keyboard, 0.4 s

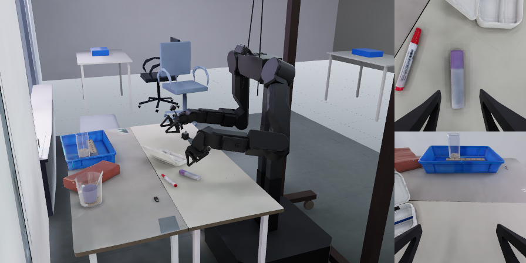R -182 701 1972, -88 36 -33, -36 -2 93, 99. L -21 720 1562, -34 90 28, 62 -1 78, 51. Camera 797, 0 34 94, 100 0 0

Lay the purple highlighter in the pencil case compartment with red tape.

L> f2 s1
